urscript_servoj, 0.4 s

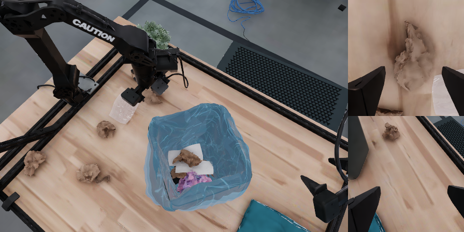R joints -49 47 46 -48 -16 -17, 153 -271 194, 30 60 -74, 89 -45 0, 79. L joints 38 93 52 -47 1 41, 158 251 29, 1 0 -100, -100 6 -1, 63. Camera -110 -60 710, 33 25 -91, 57 -82 -1
servoj([-0.8528, 0.8230, 0.7983, -0.8393, -0.2774, -0.2971]) # right
rq_move(3) # right
servoj([0.6710, 1.6223, 0.9058, -0.8277, 0.0093, 0.7178]) # left
rq_move(55) # left

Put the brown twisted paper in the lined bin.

rq_move(1) # right
servoj([0.6714, 1.6486, 0.8782, -0.7748, 0.0097, 0.7216]) # left
rq_move(56) # left
